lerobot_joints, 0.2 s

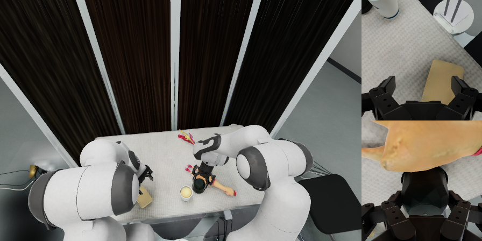R joints 0 17 14 -138 23 131 -17, 365 -83 57, -43 27 -86, -54 -84 0, 67. L joints 10 -7 -4 -160 -32 136 110, 315 225 104, -17 -38 -91, -86 52 -6, 85. Camera -117 54 1071, 71 -1 -71, 2 -100 3
{"right_j1.pos": 0.2, "right_j2.pos": 17.1, "right_j3.pos": 14.1, "right_j4.pos": -138.3, "right_j5.pos": 23.5, "right_j6.pos": 130.8, "right_j7.pos": -17.1, "right_grip.pos": 79, "left_j1.pos": 9.7, "left_j2.pos": -6.8, "left_j3.pos": -3.6, "left_j4.pos": -160.4, "left_j5.pos": -32.3, "left_j6.pos": 135.7, "left_j7.pos": 109.9, "left_grip.pos": 100}

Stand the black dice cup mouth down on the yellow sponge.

{"right_j1.pos": -0.1, "right_j2.pos": 9.5, "right_j3.pos": 13.7, "right_j4.pos": -140.6, "right_j5.pos": 26.3, "right_j6.pos": 127.0, "right_j7.pos": -13.9, "right_grip.pos": 41, "left_j1.pos": 9.8, "left_j2.pos": -1.9, "left_j3.pos": -1.6, "left_j4.pos": -155.4, "left_j5.pos": -42.8, "left_j6.pos": 130.3, "left_j7.pos": 112.9, "left_grip.pos": 100}
